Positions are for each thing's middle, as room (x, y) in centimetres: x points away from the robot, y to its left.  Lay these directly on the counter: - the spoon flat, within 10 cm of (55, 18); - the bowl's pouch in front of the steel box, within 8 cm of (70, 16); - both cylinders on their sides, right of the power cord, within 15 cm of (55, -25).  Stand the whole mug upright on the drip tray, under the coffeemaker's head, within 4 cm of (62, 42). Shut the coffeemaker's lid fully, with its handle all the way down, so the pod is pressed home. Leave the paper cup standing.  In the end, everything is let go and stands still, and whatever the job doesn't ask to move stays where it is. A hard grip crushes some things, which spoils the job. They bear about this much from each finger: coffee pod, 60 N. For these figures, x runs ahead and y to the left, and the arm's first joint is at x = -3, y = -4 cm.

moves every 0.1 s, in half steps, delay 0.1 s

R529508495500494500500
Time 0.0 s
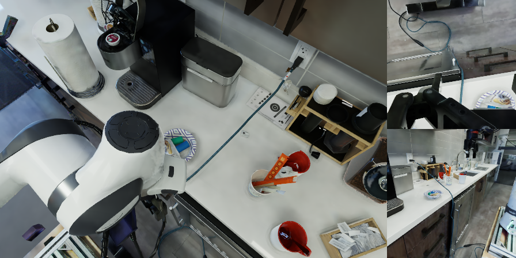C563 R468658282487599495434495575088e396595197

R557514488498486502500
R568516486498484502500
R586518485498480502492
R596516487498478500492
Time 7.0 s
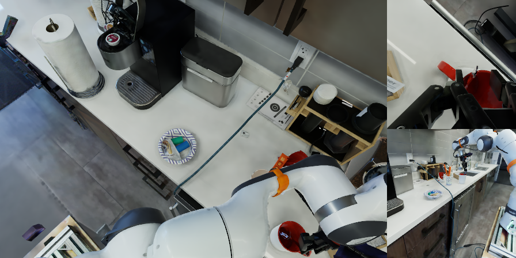C563 R583699253484595472401483498040e478629244

R503516494501506494500
R501518494501506494500
R497522491501504496500
R495522491501504496500
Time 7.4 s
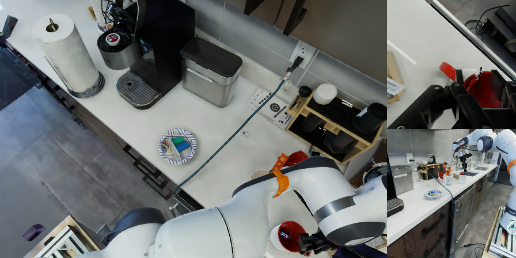C563 R583701253484595472401483498040e478629244

R495518493
R495514493501504496500
R493508495501504496500
R495506495501504496500
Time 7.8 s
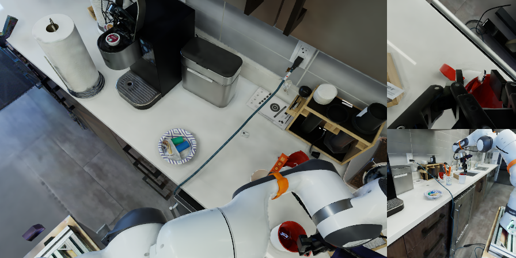C563 R584703252484595472401483498040e478629244

R494502497501504496500
R494500497501504496500
R494500497501504496500
R494500497501504496500
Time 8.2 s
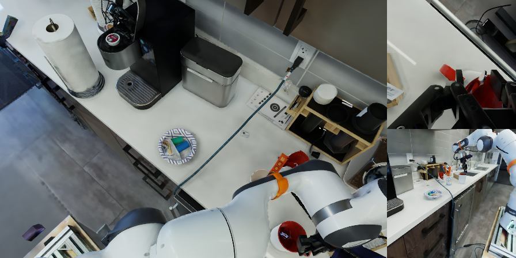C563 R584704252485595472401483499040e478629244

R491500496
R489502496
R488504498
R492504501
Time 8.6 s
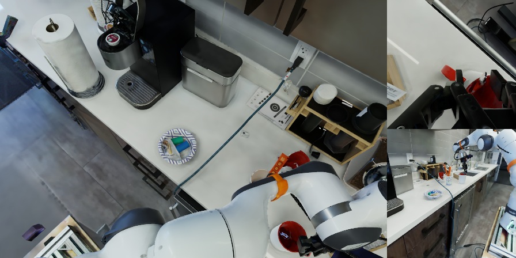C563 R584703252486595473401485500040e477628244

R496504501
hold
hold
R503500496
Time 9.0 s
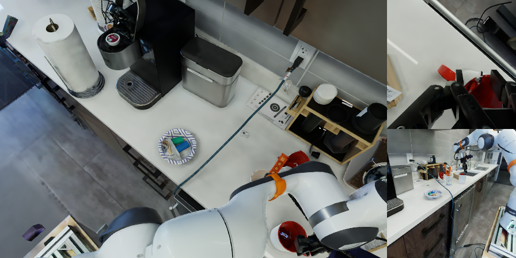C563 R582704252485595473401485500040e477626244

R505498497
hold
hold
hold
